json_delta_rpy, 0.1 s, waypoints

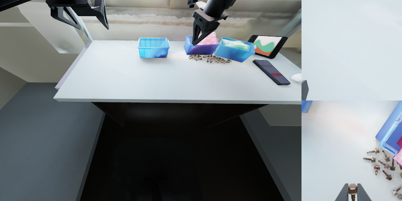R 604 -163 92, 13 9 -99, 54 -84 0, 9. L 596 228 150, 47 1 -88, 0 -100 -1, 99. Base. Camera 218 24 273, 50 0 -87, 0 -100 0

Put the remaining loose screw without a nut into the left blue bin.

{"right": {"position": {"x": 9.3, "y": 23.6, "z": 8.9}, "grip": 0.00}, "left": {"position": {"x": -0.6, "y": -0.5, "z": -0.7}, "rotation": {"roll": -0.1, "pitch": -0.5, "yaw": -0.5}}}
